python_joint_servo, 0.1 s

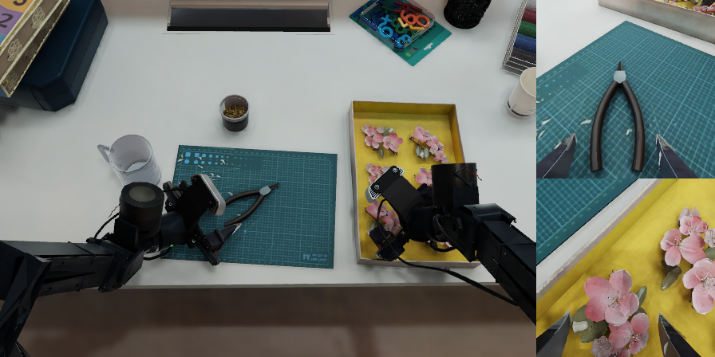R joints 3 84 41 -21 -19 -35, 308 -230 24, 36 35 -86, 68 -74 -2, 68. L joints -26 100 32 37 27 18, 325 56 28, 47 -74 -48, -84 -54 1, 63. Camera -3 -5 851, 43 -2 -90, -1 -100 2
right.servo_j([0.054, 1.468, 0.721, -0.368, -0.338, -0.613])
right.gripper.move(0.068)
left.servo_j([-0.460, 1.754, 0.557, 0.641, 0.469, 0.310])
left.gripper.move(0.063)

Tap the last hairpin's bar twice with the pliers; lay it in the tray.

right.servo_j([0.053, 1.376, 0.841, -0.577, -0.349, -0.618])
left.servo_j([-0.444, 1.583, 0.583, 0.433, 0.478, 0.321])
left.gripper.move(0.064)
